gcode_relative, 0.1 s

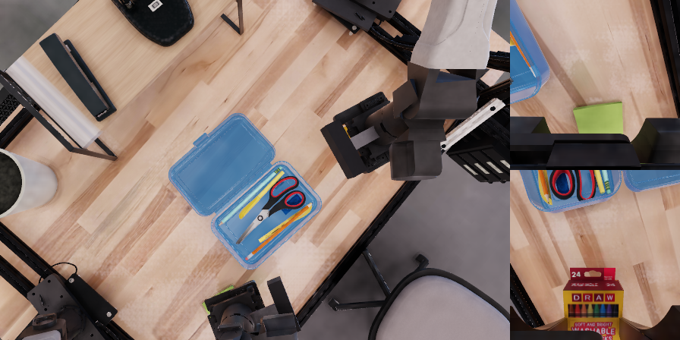R -222 -224 89, 5 14 -99, 93 -37 -1, 62. L -220 250 39, -1 0 -100, -88 47 1, 43. Camera -113 19 723, 3 -5 -100, -76 -64 1

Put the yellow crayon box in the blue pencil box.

T1 G91 G1 X3.1 Y14.6 Z0.2 A0.2 B-0.2 C0.8 S58.8
T2 G91 G1 X-0.6 Y0.6 Z-0.8 A0.0 B0.0 C0.0 S42.8
